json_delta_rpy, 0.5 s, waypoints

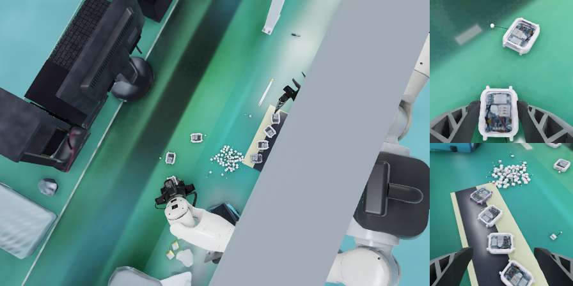R 207 -258 100, 46 55 -70, 76 -65 0, 65. L 596 39 19, 27 -47 -84, -87 -50 0, 34. Camera 427 61 1336, 2 -15 -99, -99 -13 0

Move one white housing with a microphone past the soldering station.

{"right": {"position": {"x": 0.1, "y": 0.1, "z": 0.2}, "grip": 0.80}, "left": {"position": {"x": 11.1, "y": 26.0, "z": 54.7}, "rotation": {"roll": 0.1, "pitch": -0.5, "yaw": 0.1}, "grip": 0.00}}
